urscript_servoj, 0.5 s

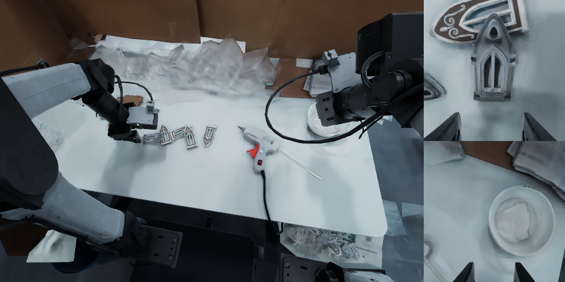R joints 9 83 69 -45 5 -13, 360 -191 168, 51 -1 -86, 30 -94 19, 31. L joints 21 102 68 -57 6 98, 292 325 48, 3 -11 -99, -97 -24 0, 48. Camera 55 -1 556, 42 16 -89, 18 -98 -9
servoj([0.1486, 1.4528, 1.1992, -0.7927, 0.0888, -0.2306]) # right
rq_move(174) # right
servoj([0.3730, 1.7741, 1.1818, -0.9911, 0.1129, 1.7069]) # left
rq_move(130) # left

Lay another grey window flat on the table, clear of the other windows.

rq_move(172) # right
servoj([0.3556, 1.7687, 1.1712, -0.9947, 0.1483, 1.7193]) # left
rq_move(127) # left
